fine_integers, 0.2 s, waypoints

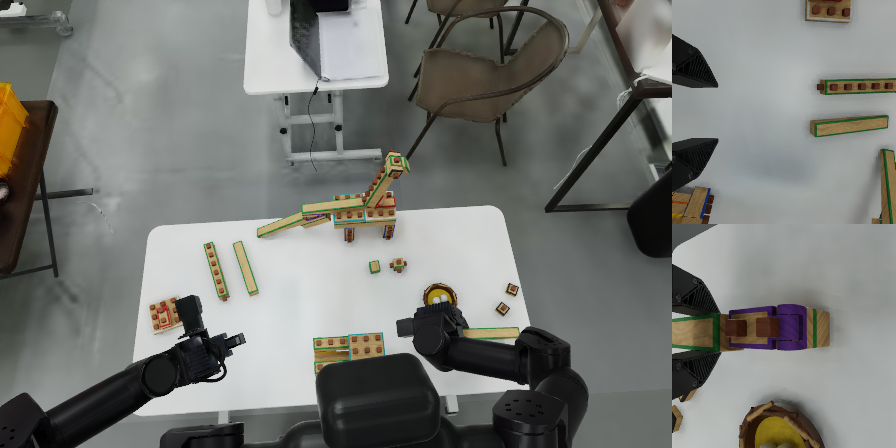R 324 -336 69, -1 -51 -86, 100 -2 0, 31. L 308 303 233, 32 -9 -94, 24 -95 18, 47. Camera 7 38 1464, 45 -2 -89, -7 -100 -1
32377,-33600,6881,19430,19034,-5242,3126,30784,30289,23254,29377,4030,4706,4726

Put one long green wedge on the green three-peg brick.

31899,-33668,6790,19457,19020,-5282,0,30778,30292,23248,29377,4015,4675,4736
